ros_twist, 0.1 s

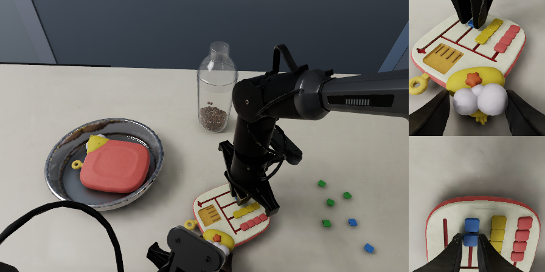R 285 -78 35, -4 2 -100, -88 -48 3, 13. L 178 -25 24, 74 -42 -52, -49 -87 1, 54. Camera 0 7 509, 68 -2 -73, 3 -100 4

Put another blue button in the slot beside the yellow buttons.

right_twist: {linear: {x: 0.002, y: -0.009, z: 0.000}, angular: {x: 0.00, y: 0.00, z: 0.00}}
right_gripper: {position: 0.000}
left_twist: {linear: {x: 0.000, y: 0.000, z: 0.000}, angular: {x: 0.00, y: 0.00, z: 0.00}}
left_gripper: {position: 0.013}
